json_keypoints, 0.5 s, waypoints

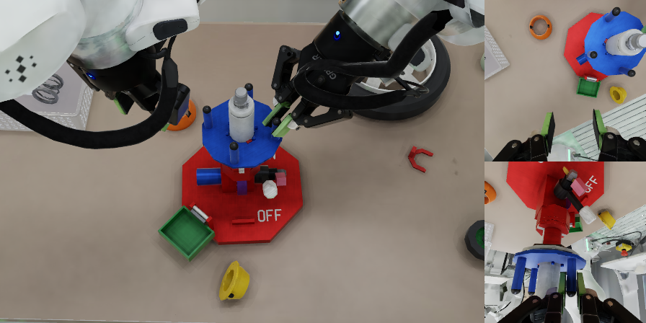R 388 -43 220, -39 59 -70, -83 -56 -1, 13. L 354 119 297, 12 -6 -99, -44 -90 0, 47. Camera -13 -8 861, 47 2 -88, 2 -100 -1
{"right": {"points": [434.8, -113.9, 305.0, 401.1, -33.8, 220.6, 374.2, -52.1, 220.3]}, "left": {"points": [340.1, 126.7, 415.9, 339.2, 89.0, 297.1, 369.0, 149.4, 296.8]}}

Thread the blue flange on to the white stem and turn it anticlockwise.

{"right": {"points": [434.9, -114.0, 305.0, 395.9, -37.6, 220.6, 379.3, -48.8, 220.4]}, "left": {"points": [353.7, 29.9, 420.4, 365.3, -13.5, 304.0, 395.2, 47.9, 304.2]}}
